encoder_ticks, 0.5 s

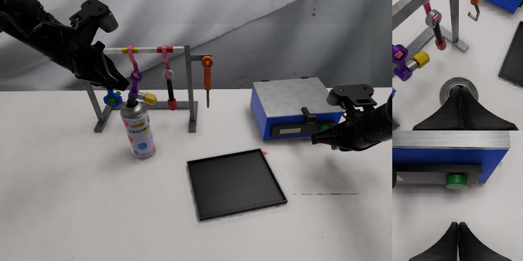R joints -2 106 -57 11 14 -16, 428 -302 47, 50 4 -86, 7 -100 0, 0. L joints -8 110 -94 -30 57 57, 456 155 209, 38 -46 -80, -78 -62 -2, 0. Camera 16 -12 480, 73 4 -68, 1 -100 -5
2021,3252,1404,2172,2202,1866,0,1962,3297,982,1706,2691,2700,0

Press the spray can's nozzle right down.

2021,3252,1404,2172,2202,1866,0,1945,3332,968,1717,2679,2678,0
